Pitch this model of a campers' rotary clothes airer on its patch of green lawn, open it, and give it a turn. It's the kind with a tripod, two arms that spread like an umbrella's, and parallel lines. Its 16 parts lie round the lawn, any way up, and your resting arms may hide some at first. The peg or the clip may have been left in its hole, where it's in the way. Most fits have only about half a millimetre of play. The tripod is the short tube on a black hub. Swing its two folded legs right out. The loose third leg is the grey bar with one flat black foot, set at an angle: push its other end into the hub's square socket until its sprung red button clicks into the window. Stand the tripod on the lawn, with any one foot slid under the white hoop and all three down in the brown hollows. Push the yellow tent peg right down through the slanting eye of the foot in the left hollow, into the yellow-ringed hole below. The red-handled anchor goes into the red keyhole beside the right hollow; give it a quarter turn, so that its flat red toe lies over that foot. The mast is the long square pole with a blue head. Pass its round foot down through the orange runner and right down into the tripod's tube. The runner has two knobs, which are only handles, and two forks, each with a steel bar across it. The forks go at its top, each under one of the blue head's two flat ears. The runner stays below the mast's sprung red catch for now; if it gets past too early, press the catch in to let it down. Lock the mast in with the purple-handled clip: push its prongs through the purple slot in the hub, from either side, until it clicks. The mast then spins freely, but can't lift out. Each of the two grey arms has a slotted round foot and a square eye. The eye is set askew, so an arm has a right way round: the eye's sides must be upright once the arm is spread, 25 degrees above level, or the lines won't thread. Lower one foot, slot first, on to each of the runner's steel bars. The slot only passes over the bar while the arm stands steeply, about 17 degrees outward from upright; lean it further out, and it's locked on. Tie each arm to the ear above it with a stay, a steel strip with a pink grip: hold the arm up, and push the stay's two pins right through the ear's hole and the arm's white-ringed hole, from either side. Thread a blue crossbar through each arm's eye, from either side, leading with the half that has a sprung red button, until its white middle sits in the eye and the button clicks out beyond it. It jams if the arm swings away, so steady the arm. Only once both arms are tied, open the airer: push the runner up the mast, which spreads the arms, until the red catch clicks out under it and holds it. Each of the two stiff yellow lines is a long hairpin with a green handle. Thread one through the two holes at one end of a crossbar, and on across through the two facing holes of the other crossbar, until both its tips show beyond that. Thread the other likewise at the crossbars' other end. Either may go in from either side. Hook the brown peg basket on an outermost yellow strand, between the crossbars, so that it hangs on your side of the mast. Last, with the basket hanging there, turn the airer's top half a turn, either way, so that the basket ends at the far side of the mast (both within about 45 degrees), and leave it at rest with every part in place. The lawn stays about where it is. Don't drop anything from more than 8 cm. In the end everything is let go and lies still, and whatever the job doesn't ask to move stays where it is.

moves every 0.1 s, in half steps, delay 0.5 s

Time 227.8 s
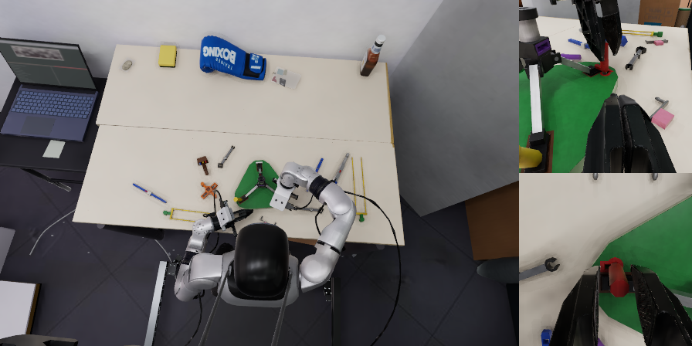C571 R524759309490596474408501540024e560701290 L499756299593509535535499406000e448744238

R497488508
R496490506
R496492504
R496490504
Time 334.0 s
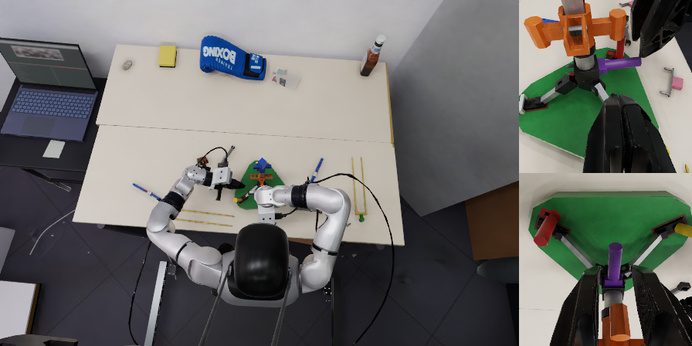C571 R507747309498597525400500491022e549681289 L492745317590542493492500400000e433714279

R500498494
R500498494
R500498494
R500498496
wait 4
L503502518500484498534
L506504536500468494534
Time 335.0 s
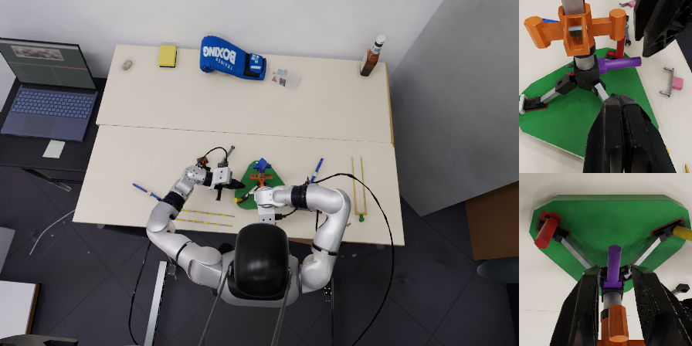C571 R507747308498597524401500490022e549681289 L492745317590542493492500400000e433714279

L507504546500458492525
L507506548502458492507
L503508546502458492500
L501510544500456492500
L498510540498456494500
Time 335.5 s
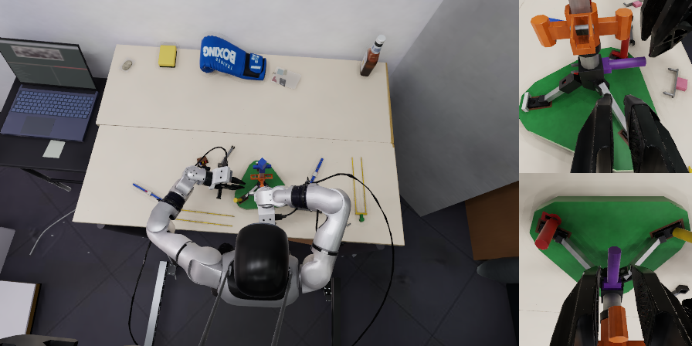C571 R507747308498597524401501490022e549681289 L492745320591542501501501400027e433715278

L496512538498456494500
L490514535498458496500
L488516535498458496500
L484518531498458496500
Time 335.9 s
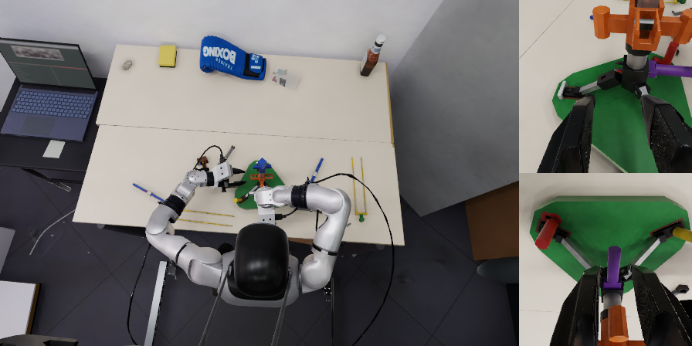C571 R507746308498597524401500490022e549681289 L492747329589538526528501404033e433716277

L480522527496456498500
L475522524494456498500
L475522522494458498500
L473522516494458500500
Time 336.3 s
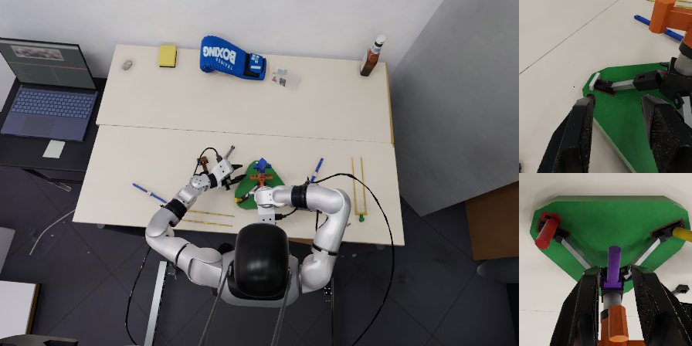C571 R507746308498597524401500490022e549681289 L491749336579537548552499415033e432718275

L469522510494458502500
L466520502494458502500
L464520496492460502500
L461518484492460504500
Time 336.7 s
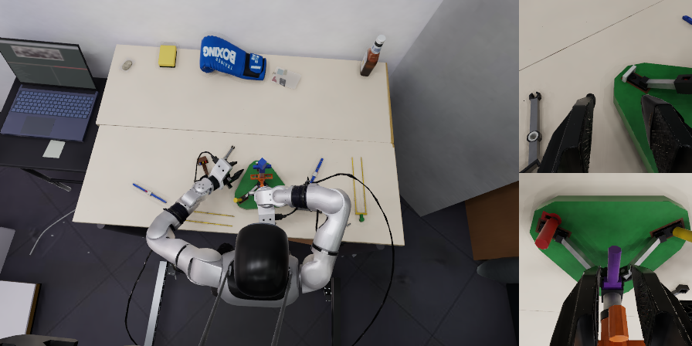C571 R507746308498597524401500490022e549681289 L486753341564538567574496432033e432720273

L456516477490460505500e494516472
L458514473492464506500e494514472
L464510476494470506500
L473504482496478506500
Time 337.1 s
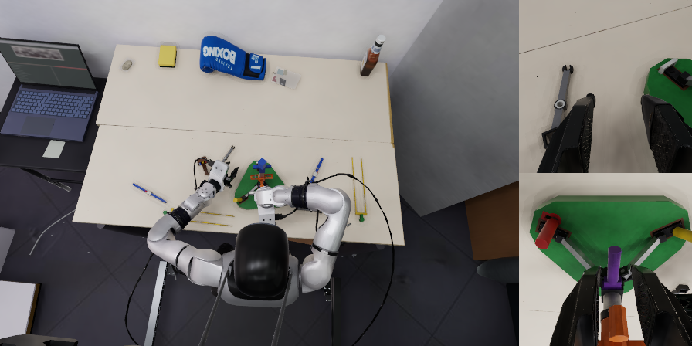C571 R507746308498597524401500490022e549681289 L479757342543542580589496455033e432723271

L485504487498488504500
L490508495498492502500
L492514500498492502500
L490516503496492502500
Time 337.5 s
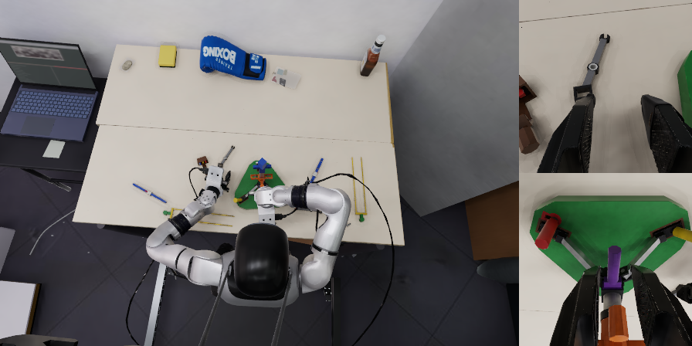C571 R507746308498597524401500490022e549681289 L472760338522548585597497477033e431724267

L488516503496492502500
L490518503496492502500
L490518503498492502500
L492514502498494504500
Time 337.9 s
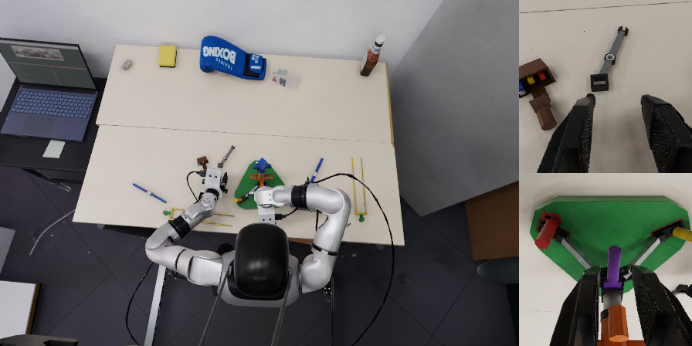C571 R507746308498597524401500490022e549681289 L469761337515550585599498484033e431725266

L496510500
L500506498
L502506496
L502504496
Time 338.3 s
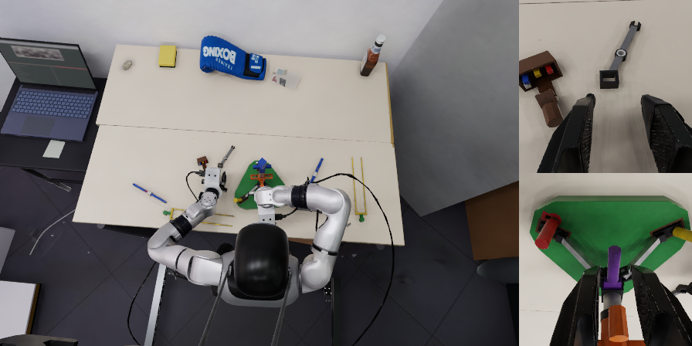C571 R507746308498597524401500490022e549681289 L467763338510552585599498490033e432726267

L502504496
L502504496
L502504496
L502504496
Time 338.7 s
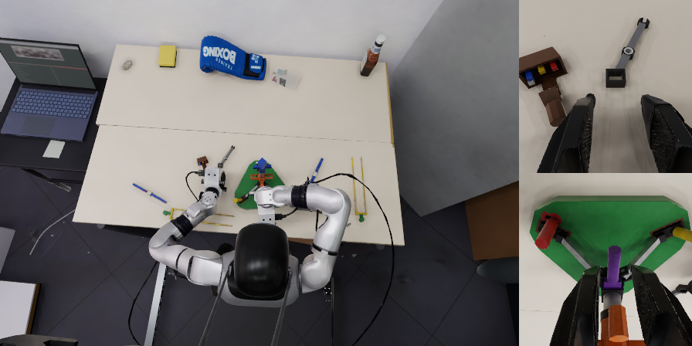C571 R507746308498597524401500490022e549681289 L466764339508552585600499492033e432727267

L502504496
L502502498
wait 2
L505516524
L507528544
L499528542
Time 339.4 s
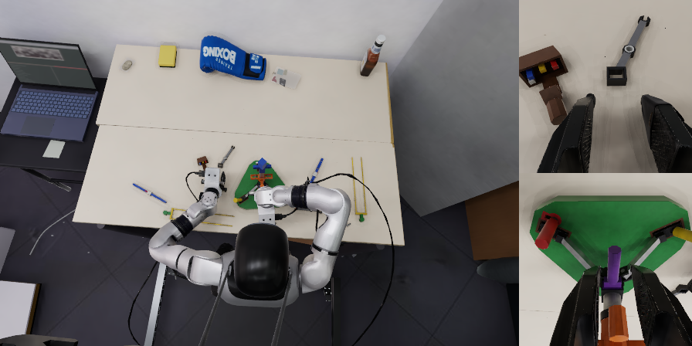C571 R507746308498597524401500490022e549681289 L466765339508552585600500491033e433727268

L492524531
L496520528
L499512520500498500467
L495504510502498500467
L496502502500498502480
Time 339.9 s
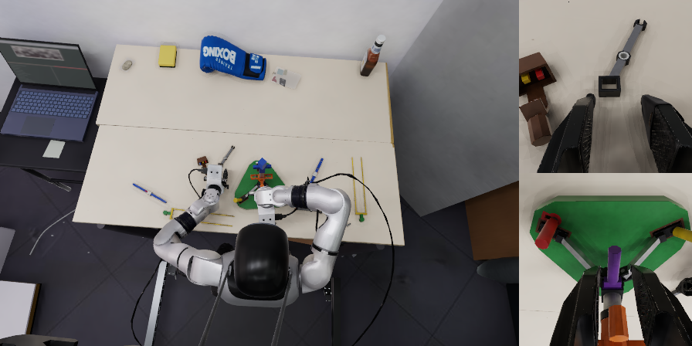C571 R507746308498597524401500490022e549681289 L468768344508552585600499491033e436729270

L498502502500500500483
L498502502500500500483
L498502502500500500483
L496486500
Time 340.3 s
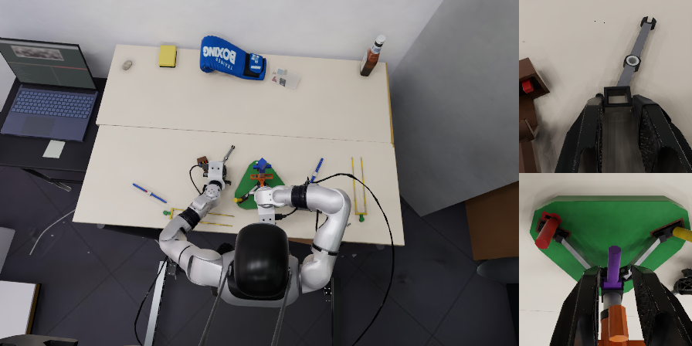C571 R507746308498597524401500490022e549681289 L468770347508552585600500491018e438731273

L498470500
L502456500
L506448504
L504464504
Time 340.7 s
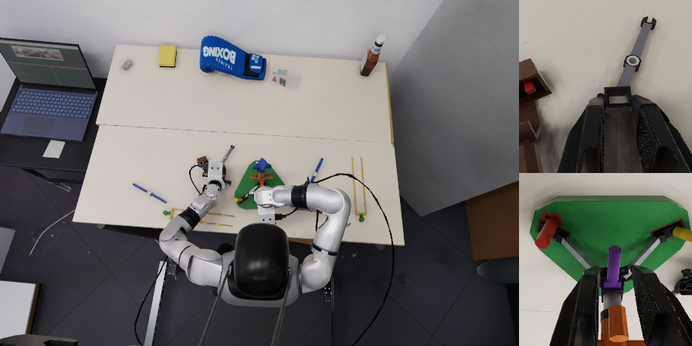C571 R507746308498597524401500490022e549681289 L468770347508551585600500491018e438730273

L504480502
L502490504
L500492504
L500492504
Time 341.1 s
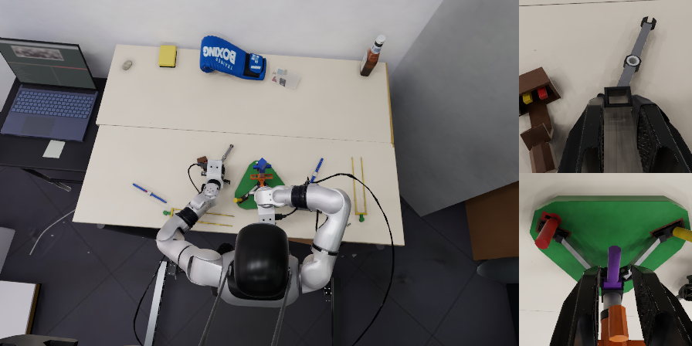C571 R507746308498597524401500490022e549681289 L467765347507552585600501491018e437728273

L500492504
L500492504
L500492504
L500492504
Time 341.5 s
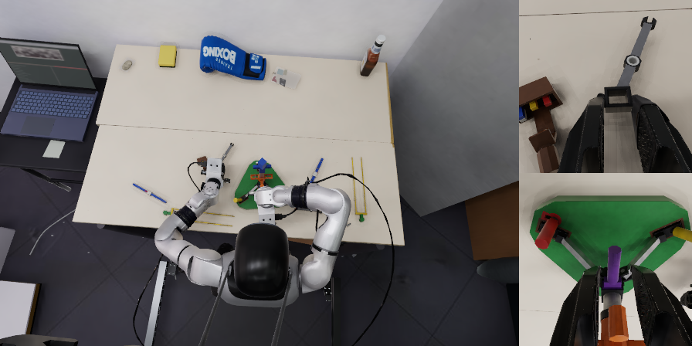C571 R507746308498597524401500490022e549681289 L468763347508552585600501491018e436727273

L500494504
L500496504
hold
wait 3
R501480488496508506477 L504466496503510510490
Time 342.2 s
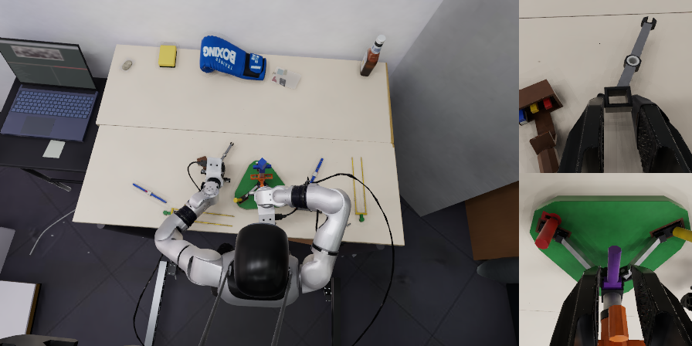C571 R507746308498597524401500490022e550681289 L468762347508552585600500491018e436727273

R503460478491518515477 L511432489507520522490
R502460468487524519491 L521422483510530527490
R500472466483524521500 L529432480510532529490
R500480468483524521500 L525444480510532529490
R500484472483526521500 L525450478510534531490
R498486474483526521500 L521456479510534533490
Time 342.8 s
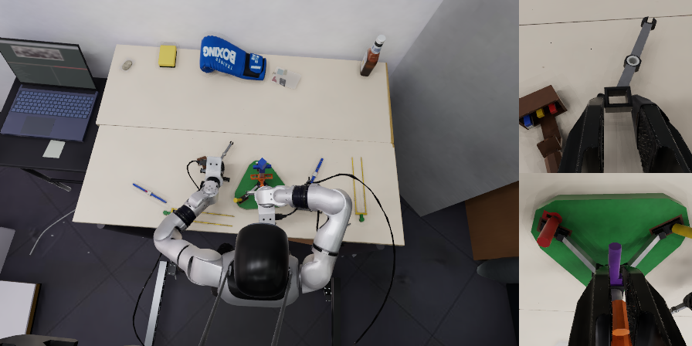C571 R508743308496597523400497495000e552680287 L467757347509550586599506486018e434724274

R499488476483526521500 L523458479510534533490
R499488478483526521500 L521460481510532533490
R499492478483526521500 L519462481510532533490
R499494482483526521500 L517466481512532533490
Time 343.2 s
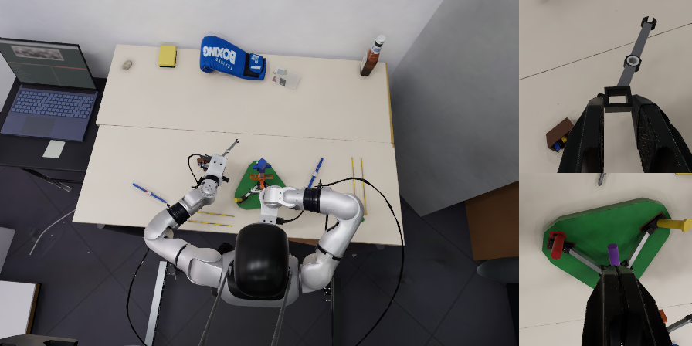C571 R509738303487598516402485512000e558678284 L471745345517546587592525469018e431715274

R499494484483526521500 L515468481512532533490
R499494488483526521500 L515468483512532533490
R499494488483526523500 L515468483512532533490
R501494490481526523500 L513470483512530533490
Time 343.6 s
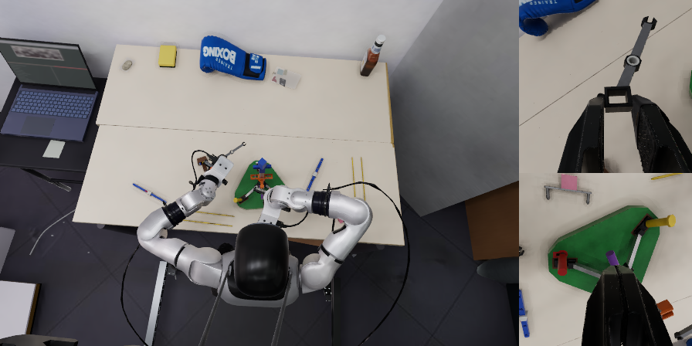C571 R509735300476596511408474530000e563678281 L475736341526544586577544454018e429708274

R501496490481526521500 L513472485512530533490
R500496492483524521500 L511474485512530533490
R498496494483526521500 L511476487512530535490
R500496496483526523500 L511474485512532533490
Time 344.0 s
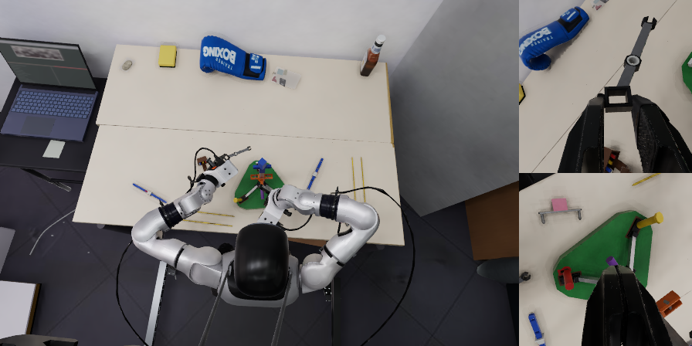C571 R509733299465593508419465547000e567679278 L478729338535543583556561444018e428702272

R500496496483526523500 L513474487512532533490
R500496498483526521500 L511474487512530533490
R498496498483524521500 L513476487512532533490
R500498500483526521500 L509478487512530533490
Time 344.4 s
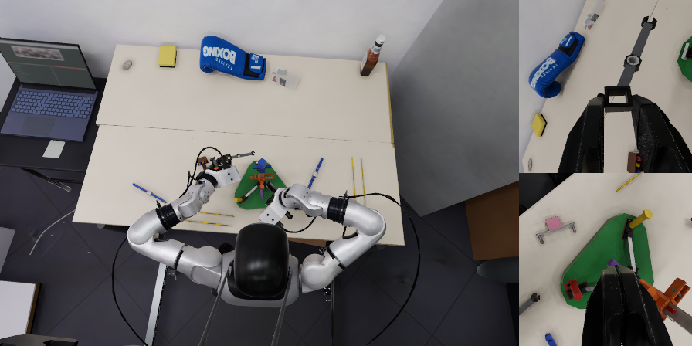C571 R509731299454589507433460563000e571681275 L480723336542545579532574441018e427697271

R500498502483526523500 L509478487512530533490
R500498504483526523500 L507478492512528533490
R500498504483526523500 L505478492512530533490
R500498506483524523500 L506482494512528531490
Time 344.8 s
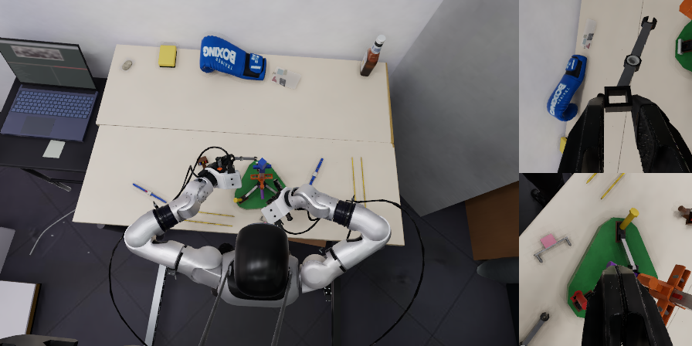C571 R510730300444582508450459576000e575683272 L483718333549548573504582443018e427694269

R498498506483524523500 L506484494512526529490
R499498510483524523500 L504486496510522525490
R501498514483526521500 L504488496509520523490
R503500516483528523500 L502488498509518521490
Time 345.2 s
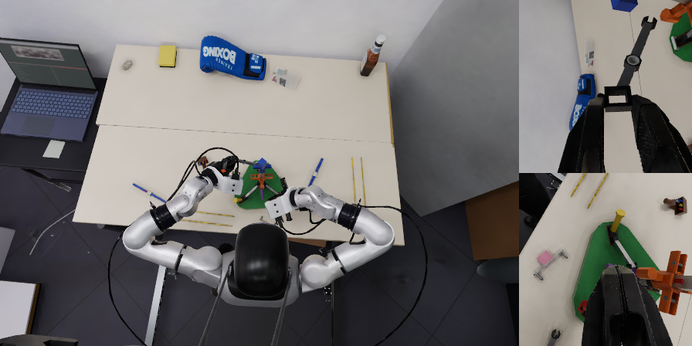C571 R510729301435575513470460587000e577684269 L486713330554552566477585452018e428692269

R503502516481528523500 L502490498507518520490
R503502518481528523500 L502492498507516518490
R503500520483526523500 L502494500507514518490
R505500522483526523500 L502494500507514518490
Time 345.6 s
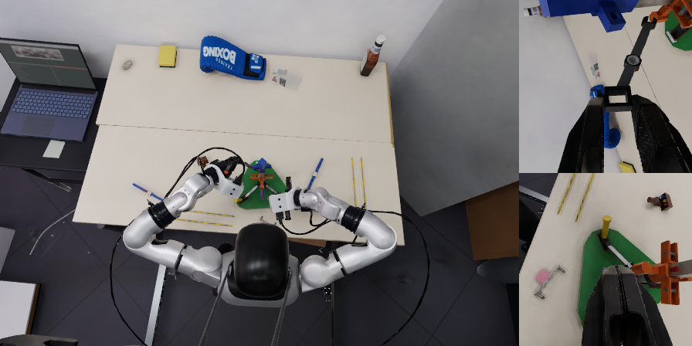C571 R511728304428567517489464593000e579686267 L488710328555557561456582463018e428691270

R505502522483528523500 L502494500507514516490
R505502524483528523500 L502496500505514516490
R505502524483528523500 L504498500505514516490
R503502524485526523500 L506502502505514516490
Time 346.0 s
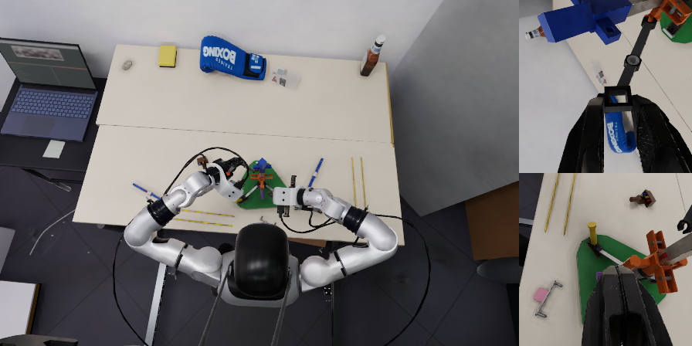C571 R511728307423559524509473596000e580688266 L490708326556560557443578474018e429691271

R503502522487522521500 L504506502505510514490
R503504518489518517500 L502508502505508510490
R501504516491514515500 L500512502502506508490
R501504514491514513500 L502514502500506508490
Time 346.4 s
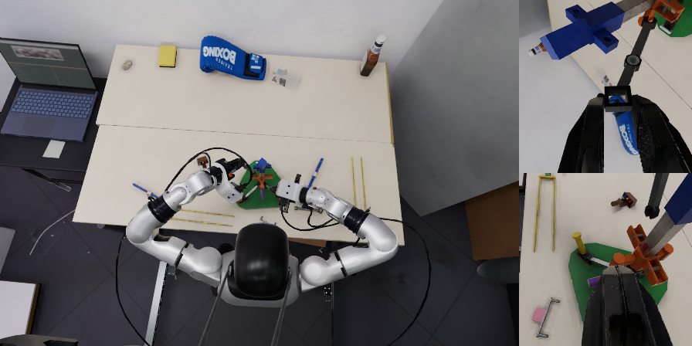C571 R513727312421551533528483594000e581689266 L491707325555564554433572484018e430691273

R501504514491514513500 L504514504500504506490
R501504512491514513500 L502514504500504506490
R498504506493508508500 L500510504
R498504500494504504500 L500508504
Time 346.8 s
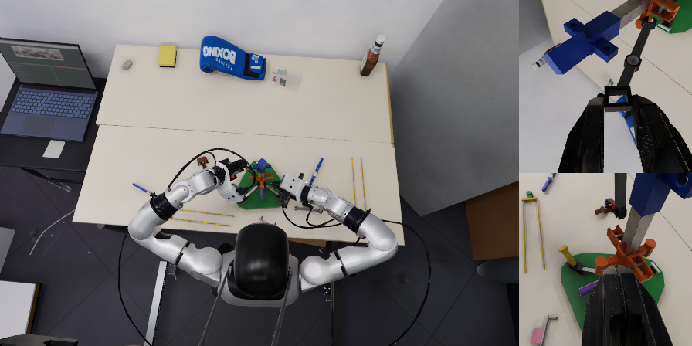C571 R514727316420545540541492591000e581690266 L492708324554565553427568492018e431691275

R498504498 L498504504
R498504496 L498504504
R498504496 L496504504
R498504496 L496504504
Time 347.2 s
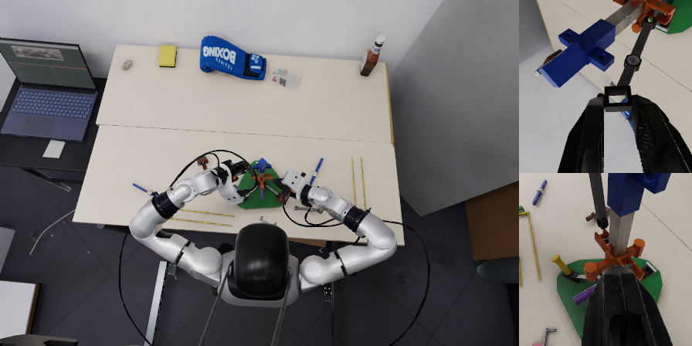C571 R514727318421542545548498587000e581691266 L493709324554567552424565496018e431691276

R498504496 L496504504
R498504496 L496504504
R498504496 L496504504
R498504496 L496502504
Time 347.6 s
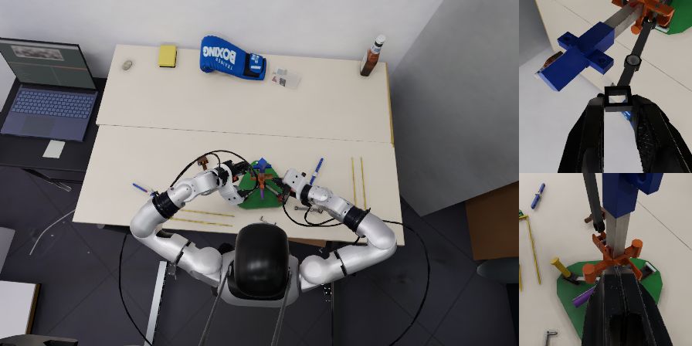C571 R514727318421542545549499587000e581691267 L494710324554567551424565496018e431691276

R498504496 L496502504
R498504498 L496502504
L496502504
L496502504
L498502504
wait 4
